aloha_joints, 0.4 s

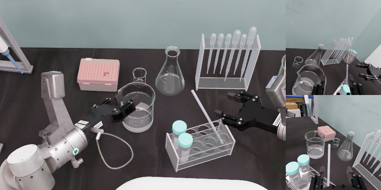R joints 19 48 -28 -93 34 9 35, 531 -138 156, 56 77 -30, 82 -56 9, 52. L joints 1 31 12 -115 -63 29 -2, 500 92 212, 75 -65 -13, -50 -68 53, 51. Camera -50 41 951, 61 2 -80, 3 -100 0
[0.018, 0.539, 0.204, -2.009, -1.092, 0.515, -0.044, 0.71, 0.331, 0.838, -0.491, -1.626, 0.600, 0.163, 0.609, 0.72]

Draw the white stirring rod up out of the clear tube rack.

[0.023, 0.514, 0.194, -2.028, -1.147, 0.544, -0.025, 0.70, 0.349, 0.843, -0.496, -1.630, 0.615, 0.191, 0.643, 0.71]
